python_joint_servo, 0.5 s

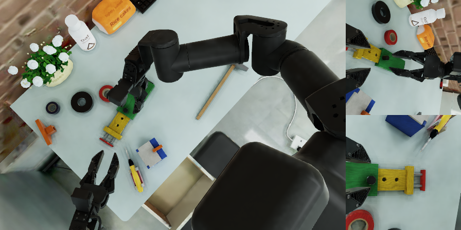R joints -49 -30 67 -87 1 31 65, 446 -8 57, -10 45 -89, 97 23 0, 44. L joints -48 81 -95 -119 49 -10 -6, 357 152 137, 47 -75 -47, -85 -53 0, 37. Camera 199 22 998, 11 -12 -99, -73 -69 0
right.servo_j([-0.858, -0.521, 1.165, -1.524, 0.026, 0.534, 1.139])
right.gripper.move(0.044)
left.servo_j([-0.842, 1.418, -1.662, -2.069, 0.853, -0.176, -0.099])
left.gripper.move(0.037)

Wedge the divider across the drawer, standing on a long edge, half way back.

right.servo_j([-0.841, -0.592, 1.132, -1.447, -0.005, 0.396, 1.146])
right.gripper.move(0.088)
left.gripper.move(0.036)
